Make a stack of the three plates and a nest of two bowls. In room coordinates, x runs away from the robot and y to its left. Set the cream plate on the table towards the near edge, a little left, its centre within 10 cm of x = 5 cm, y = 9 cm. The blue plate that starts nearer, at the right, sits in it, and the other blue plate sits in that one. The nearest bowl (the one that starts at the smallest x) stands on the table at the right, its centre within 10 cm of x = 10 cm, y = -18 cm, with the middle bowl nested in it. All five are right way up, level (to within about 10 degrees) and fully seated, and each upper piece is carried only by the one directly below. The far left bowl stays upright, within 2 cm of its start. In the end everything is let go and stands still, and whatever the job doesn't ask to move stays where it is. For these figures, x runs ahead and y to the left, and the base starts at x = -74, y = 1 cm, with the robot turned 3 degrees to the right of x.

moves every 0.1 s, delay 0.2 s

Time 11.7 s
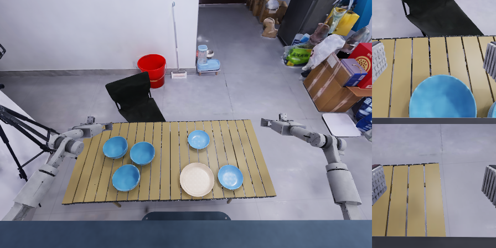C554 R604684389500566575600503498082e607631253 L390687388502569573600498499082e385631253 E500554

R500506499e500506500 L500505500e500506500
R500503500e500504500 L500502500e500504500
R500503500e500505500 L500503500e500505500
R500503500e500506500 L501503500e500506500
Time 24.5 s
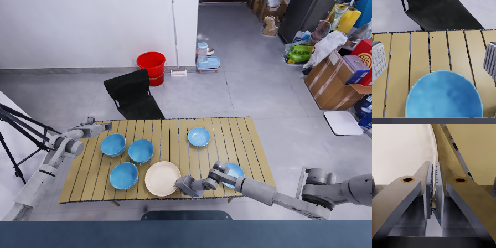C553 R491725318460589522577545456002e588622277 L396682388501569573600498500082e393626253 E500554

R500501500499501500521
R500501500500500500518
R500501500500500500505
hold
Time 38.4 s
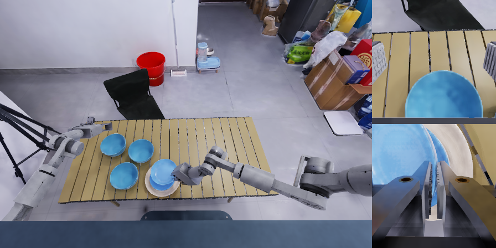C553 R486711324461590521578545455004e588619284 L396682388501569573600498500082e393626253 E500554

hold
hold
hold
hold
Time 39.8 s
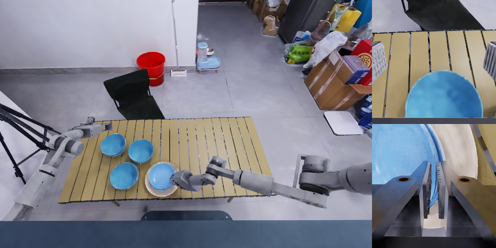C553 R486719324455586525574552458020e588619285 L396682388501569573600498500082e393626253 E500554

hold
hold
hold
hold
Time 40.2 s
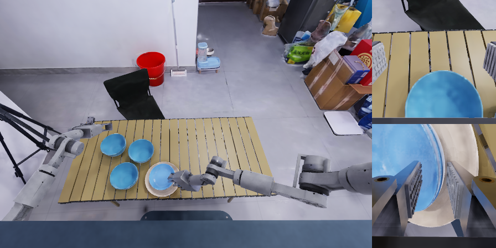C553 R486719324455586525574552458023e590619284 L396682388501569573600498500082e393626253 E500554

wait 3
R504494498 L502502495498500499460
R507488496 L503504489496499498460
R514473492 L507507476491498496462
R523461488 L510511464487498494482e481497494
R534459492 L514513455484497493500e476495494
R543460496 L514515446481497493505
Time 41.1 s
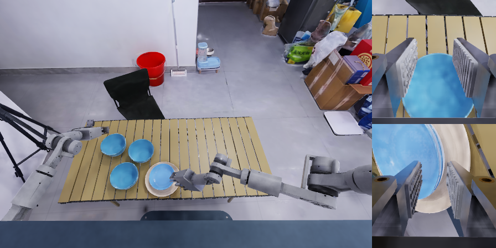C553 R491708321455586525575552458023e600620284 L400686377505578563600491503029e392626252 E500554

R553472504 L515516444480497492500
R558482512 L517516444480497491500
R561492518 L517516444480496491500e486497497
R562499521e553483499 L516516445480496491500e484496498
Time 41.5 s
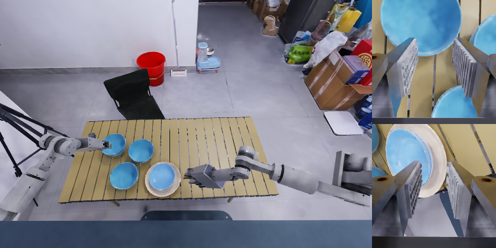C553 R513695322455586524575552458023e622617286 L407693352513592536598482512033e386625250 E500554

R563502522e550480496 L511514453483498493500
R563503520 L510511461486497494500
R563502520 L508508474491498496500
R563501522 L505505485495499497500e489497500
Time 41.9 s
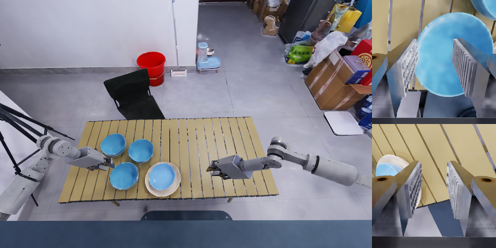C553 R538694331454585524574552458023e644607287 L413700331523597511594475523033e383624249 E500554

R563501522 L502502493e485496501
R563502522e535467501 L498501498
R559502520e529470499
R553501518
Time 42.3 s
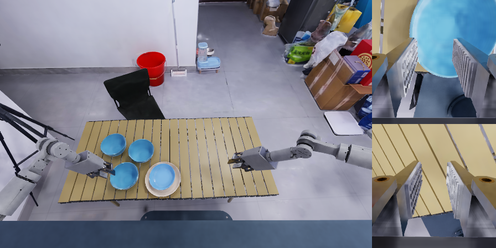C553 R563694340454585525575552459023e661593290 L414701327526596507593474525033e380624249 E500554

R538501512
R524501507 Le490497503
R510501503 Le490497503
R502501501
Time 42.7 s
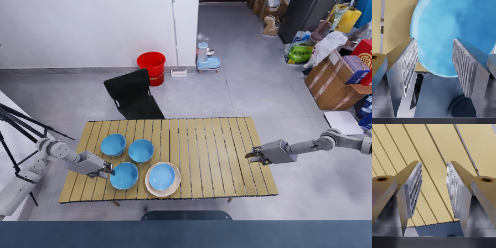C553 R580694345455586525574552458023e668584290 L414701327526596507593473525033e380623249 E500554

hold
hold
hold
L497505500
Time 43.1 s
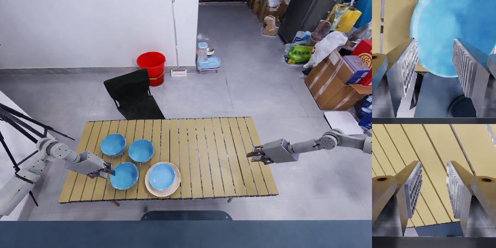C553 R581695346455586525575551458023e669583290 L414701327525596507593474525033e378623249 E500554

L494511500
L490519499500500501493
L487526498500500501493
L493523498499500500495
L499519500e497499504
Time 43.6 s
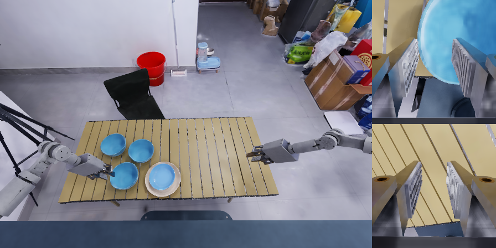C553 R581695346455586525575551458023e669583290 L411707327525597507593474525028e377622249 E500554

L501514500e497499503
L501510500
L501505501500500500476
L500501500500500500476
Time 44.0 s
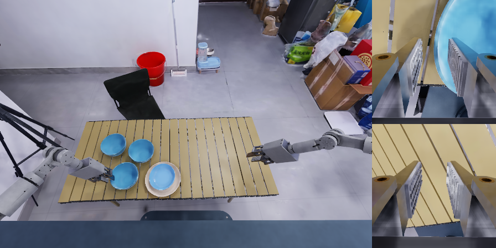C553 R581695346455586525575551458023e669583290 L410715326525597506593474526024e377622249 E500554

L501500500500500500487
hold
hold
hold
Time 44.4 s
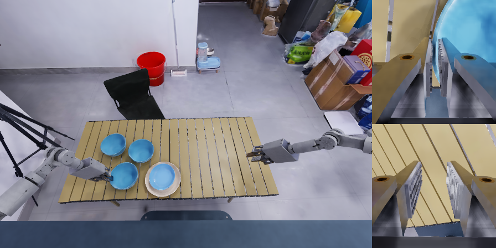C553 R581695346455586525575551458023e669583290 L410715326525597507593474526005e377622250 E500554

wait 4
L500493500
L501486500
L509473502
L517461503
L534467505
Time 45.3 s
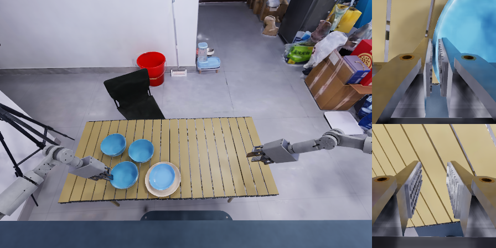C553 R581695346455586525575551458023e669583290 L412709326525597506593475526005e378623250 E500554

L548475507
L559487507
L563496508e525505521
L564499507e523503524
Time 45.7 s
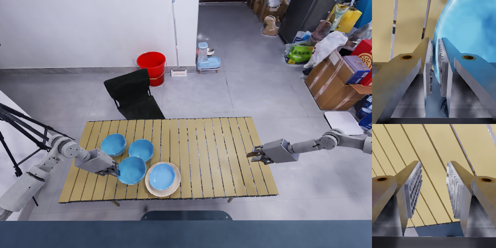C553 R581695346455586525575551458023e669583290 L430698329524597507593475526005e385624255 E500554

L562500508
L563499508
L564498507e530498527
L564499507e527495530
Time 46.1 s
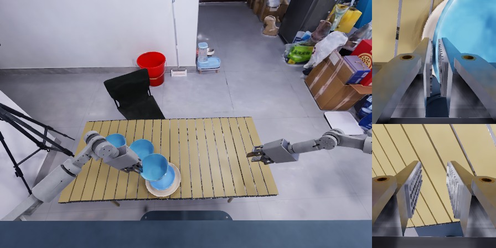C553 R581695346455586525575551458023e669583290 L457698331525597506593475526005e398625264 E500554

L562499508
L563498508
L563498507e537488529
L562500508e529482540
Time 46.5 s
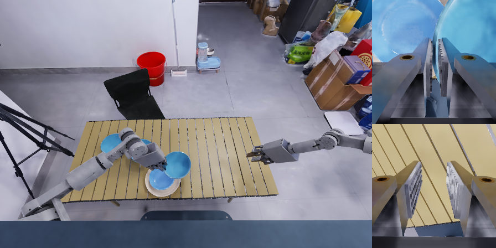C553 R581695346455586525575551458023e669583290 L480698334525597506593475526005e411623275 E500554

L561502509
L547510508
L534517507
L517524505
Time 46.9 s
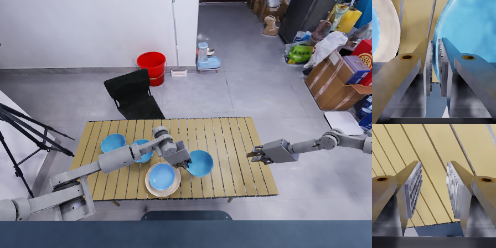C553 R581695346455586525575551457023e669583290 L510700337526596506593473526005e426615291 E500554

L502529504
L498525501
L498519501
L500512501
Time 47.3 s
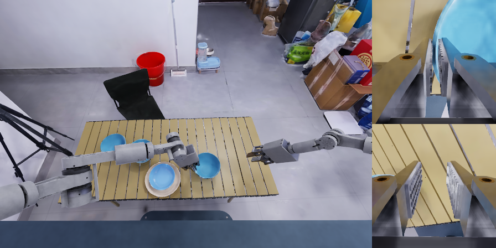C553 R581695346455586525575551458023e669583290 L513712338525597506593475525005e431609298 E500554

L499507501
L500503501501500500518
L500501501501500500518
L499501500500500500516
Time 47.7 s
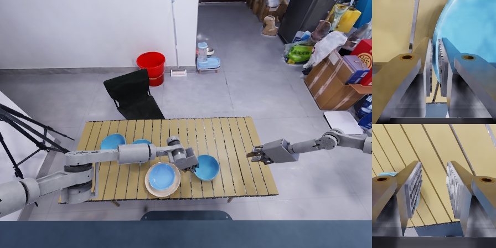C553 R581695346455586525575551458023e669583290 L513715338525597507593474525006e433607299 E500554

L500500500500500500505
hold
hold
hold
